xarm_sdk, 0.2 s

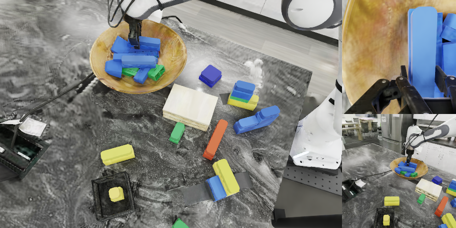R 701 -138 63, 1 0 -100, -23 97 0, 44. Camera 385 428 697, 13 -43 -89, -95 -31 1
arm.set_servo_cartesian([700.5, -138.4, 62.7, -179.8, 0.3, -166.7])
arm.set_gripper_position(418)

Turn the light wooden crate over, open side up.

arm.set_servo_cartesian([696.3, -136.4, 83.0, -180.0, 0.0, -165.9])
arm.set_gripper_position(413)
